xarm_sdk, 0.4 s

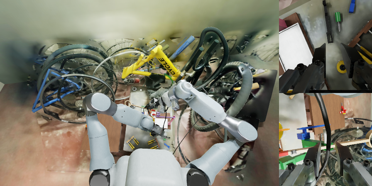R 401 9 327, -13 71 -70, 5 71 71, 24. L 272 -103 95, -4 -39 -92, -91 40 -13, 22. Camera 79 34 1187, 46 3 -89, 5 -100 -1
right.set_servo_cartesian([401.4, 8.5, 326.6, 134.5, -7.3, -176.4])
right.set_gripper_position(199)
left.set_servo_cartesian([272.3, -103.4, 94.5, -172.0, -21.5, -116.9])
left.set_gripper_position(189)

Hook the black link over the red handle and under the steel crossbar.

right.set_servo_cartesian([401.4, 8.9, 327.1, 134.5, -7.2, -176.3])
right.set_gripper_position(210)
left.set_servo_cartesian([272.7, -126.2, 72.7, -175.9, -24.6, -110.9])
left.set_gripper_position(177)
